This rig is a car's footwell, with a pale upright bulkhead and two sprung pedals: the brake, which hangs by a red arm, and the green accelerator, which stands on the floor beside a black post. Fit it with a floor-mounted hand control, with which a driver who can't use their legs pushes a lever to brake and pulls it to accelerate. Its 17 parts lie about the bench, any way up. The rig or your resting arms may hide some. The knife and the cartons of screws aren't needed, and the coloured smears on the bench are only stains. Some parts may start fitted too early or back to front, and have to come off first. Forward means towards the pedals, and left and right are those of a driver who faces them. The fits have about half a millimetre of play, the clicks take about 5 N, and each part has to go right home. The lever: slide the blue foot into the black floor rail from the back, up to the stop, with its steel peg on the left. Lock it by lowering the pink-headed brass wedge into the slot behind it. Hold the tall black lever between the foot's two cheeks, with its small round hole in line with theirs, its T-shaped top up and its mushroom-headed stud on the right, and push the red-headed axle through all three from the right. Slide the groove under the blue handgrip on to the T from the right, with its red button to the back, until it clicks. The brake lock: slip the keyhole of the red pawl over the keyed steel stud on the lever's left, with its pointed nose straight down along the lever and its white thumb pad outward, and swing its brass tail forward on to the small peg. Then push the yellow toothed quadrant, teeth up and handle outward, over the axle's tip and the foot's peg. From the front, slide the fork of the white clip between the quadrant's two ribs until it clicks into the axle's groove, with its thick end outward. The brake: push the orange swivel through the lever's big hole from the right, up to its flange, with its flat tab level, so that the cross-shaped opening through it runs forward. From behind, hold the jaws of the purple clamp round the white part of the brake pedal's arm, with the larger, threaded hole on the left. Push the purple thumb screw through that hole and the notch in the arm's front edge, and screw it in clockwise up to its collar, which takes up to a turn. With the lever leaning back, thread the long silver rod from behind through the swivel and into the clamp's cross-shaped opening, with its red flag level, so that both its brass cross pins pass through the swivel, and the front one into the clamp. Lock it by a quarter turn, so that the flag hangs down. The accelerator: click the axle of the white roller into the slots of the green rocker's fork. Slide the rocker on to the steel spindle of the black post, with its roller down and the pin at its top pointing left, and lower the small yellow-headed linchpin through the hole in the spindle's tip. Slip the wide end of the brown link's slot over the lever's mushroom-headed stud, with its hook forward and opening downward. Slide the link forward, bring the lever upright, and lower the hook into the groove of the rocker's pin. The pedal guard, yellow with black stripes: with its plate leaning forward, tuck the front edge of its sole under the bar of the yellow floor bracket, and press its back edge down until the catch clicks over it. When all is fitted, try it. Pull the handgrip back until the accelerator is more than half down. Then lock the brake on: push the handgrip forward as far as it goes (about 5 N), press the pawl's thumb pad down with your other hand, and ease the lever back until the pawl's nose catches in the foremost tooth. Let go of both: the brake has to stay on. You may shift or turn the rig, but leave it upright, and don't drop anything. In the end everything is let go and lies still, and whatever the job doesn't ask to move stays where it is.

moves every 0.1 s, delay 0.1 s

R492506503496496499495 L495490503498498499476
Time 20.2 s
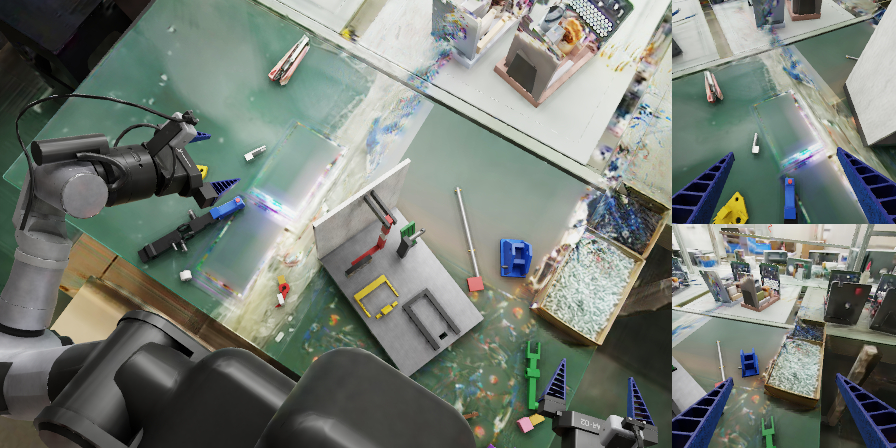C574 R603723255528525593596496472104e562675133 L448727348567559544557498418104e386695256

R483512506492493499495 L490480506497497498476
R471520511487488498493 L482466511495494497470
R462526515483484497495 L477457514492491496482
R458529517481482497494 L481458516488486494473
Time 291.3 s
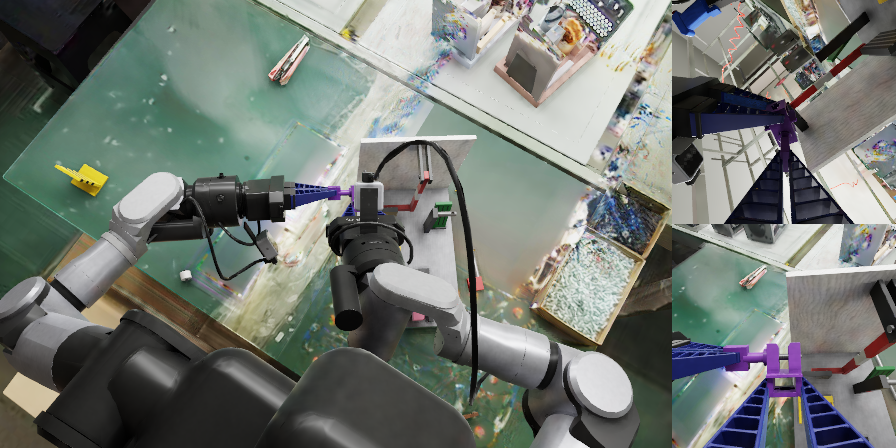C574 R509723325491563577600506506030e573677244 L499719328600505506492583556008e392698270

R500501500504500500490 L499500499465498497493e493490504
R501502499503501500490 L499501498459498497493
R501501500504501501490 L499500499456498497493
R501502500504500501490 L499501498455498497493
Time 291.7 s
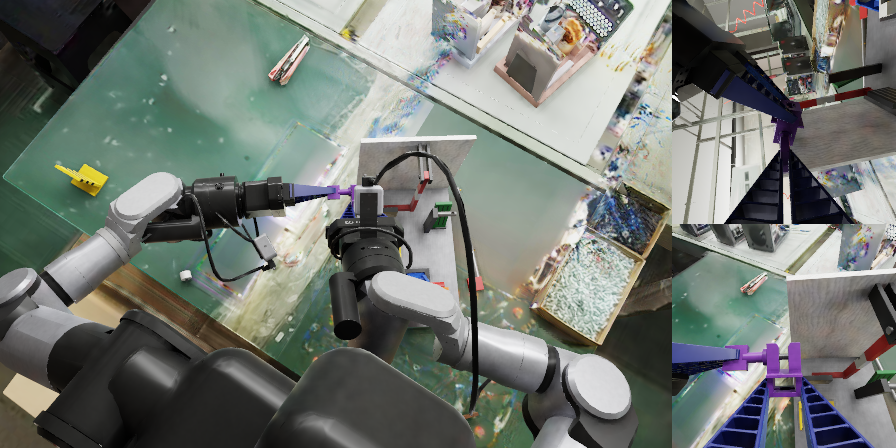C574 R509723325491558581600507506030e573678243 L499719328600505506495600498008e389692273

R501503499504500500490 L499501498454497497493
R501502500504501500490 L499501498454497497493
R501502499504501500490 L499501498455498497493
R501502500505501500490 L499500499455498497493
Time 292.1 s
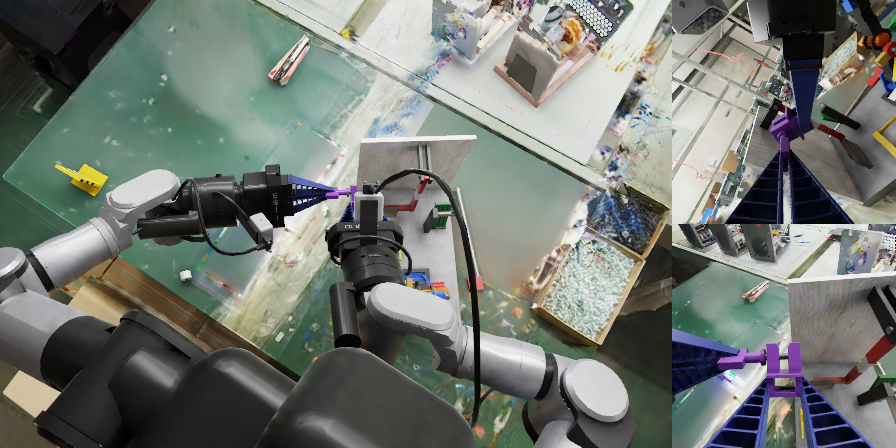C574 R509723325491553585600507506030e574681241 L498719328600506507501575434008e386684279

R501502500505501500490 L500500499455498497493
R501502500504500500490 L500501499455498497493
R501502500504500500490 L500500499454497497493
R501502500504501501490 L499499499454497497493
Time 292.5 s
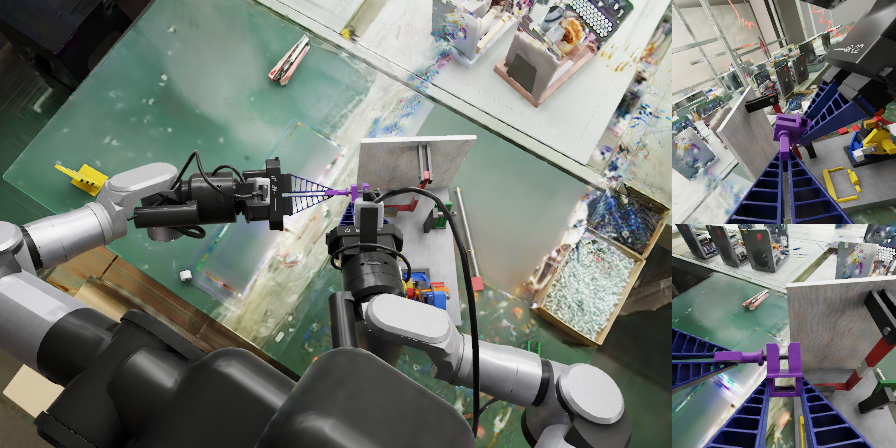C574 R509724326492547588600506506030e574684239 L498719328600507507507513401008e386676285

R500502499504501501490 L499500499455498496493
R499502500504500500490 L500499499455498496493
R499502500504500500490 L500500499455498497493e507485516
R499501500504500501490 L500499500455498497493
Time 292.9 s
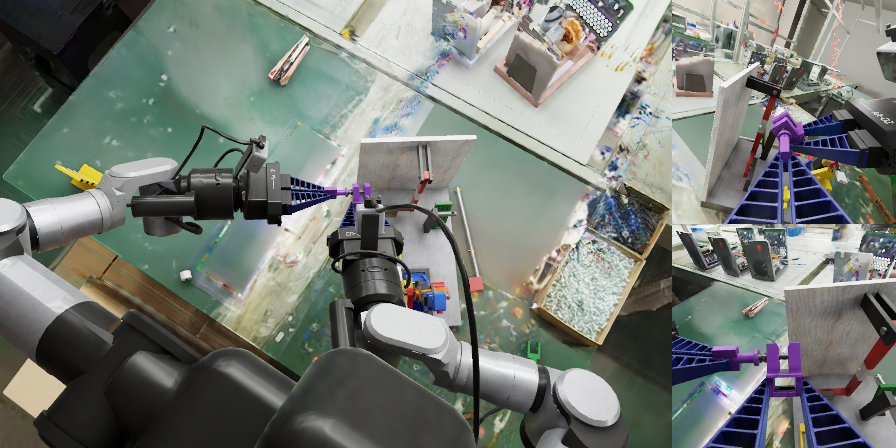C574 R509724326493541591600506505030e574687237 L497719328599507507510445417008e388670291

R499502499504500501490 L500500500455498496493
R499501500505500500490 L500500500455497496493
R499502500504500500490 L499500500455497497493
R499502500504500501490 L499500500455498497493
